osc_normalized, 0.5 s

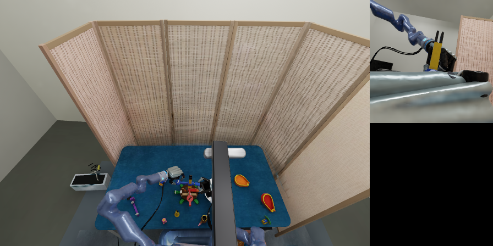R 423 -2 191, -6 85 53, 98 -5 19, 22, tips -33 86 129, -31 130 131, -28 83 92, -42 84 79, -72 97 93. L 420 150 218, -41 -21 -89, 65 -75 -12, 38, tips 17 80 124, 15 139 128, 15 85 84, 29 85 71, 58 99 87. Camera -56 73 1302, 70 4 -72, 5 -100 0

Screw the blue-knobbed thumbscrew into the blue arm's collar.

[0.015, -0.014, 0.026, -0.096, -0.004, 0.049, 1.00, 0.000, 0.000, 0.000, 0.000, 0.000, 0.000, 0.000, 0.000, 0.000, 0.000, 0.000, 0.000, 0.000, 0.000, 0.000, -0.002, -0.002, 0.000, -0.001, 0.000, -0.004, 1.00, 0.000, 0.000, 0.000, 0.000, 0.000, 0.000, 0.000, 0.000, 0.000, 0.000, 0.000, 0.000, 0.000, 0.000, 0.000]
